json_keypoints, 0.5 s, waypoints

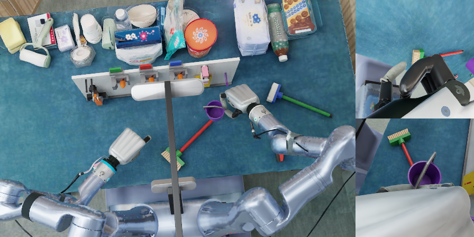R 351 -191 150, -22 54 -81, 95 30 -7, 4, tips -6 97 108, -23 111 141, -32 79 99, -43 85 79, -59 88 69. L 254 99 116, -4 -48 -87, 69 -65 33, 33, tips 14 92 121, 34 127 144, 27 81 76, 46 85 70, 60 86 57. Camera -5 -4 1591, 23 -2 -97, -8 -100 0
{"right": {"points": [378.3, -255.2, 247.3, 340.0, -194.3, 150.5, 362.8, -187.2, 148.9], "thumb": [-6.2, 96.9, 107.6], "index": [-22.7, 111.0, 141.1], "middle": [-31.8, 79.5, 99.3], "ring": [-43.1, 85.1, 78.7], "little": [-59.4, 87.8, 68.6]}, "left": {"points": [258.4, 157.5, 221.3, 271.9, 82.2, 125.1, 235.2, 116.8, 107.7], "thumb": [14.1, 92.1, 121.4], "index": [33.9, 126.8, 143.9], "middle": [27.2, 80.9, 75.6], "ring": [45.6, 85.1, 69.8], "little": [60.4, 85.6, 57.4]}}

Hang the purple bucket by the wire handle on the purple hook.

{"right": {"points": [402.8, -319.5, 197.4, 395.6, -237.6, 109.4, 415.4, -239.5, 108.2], "thumb": [-6.3, 96.8, 108.1]}, "left": {"points": [158.2, 185.2, 178.2, 224.4, 150.1, 78.3, 191.1, 207.3, 59.8], "thumb": [14.7, 90.7, 123.3], "index": [33.6, 130.7, 144.5], "little": [60.3, 85.6, 57.4]}}
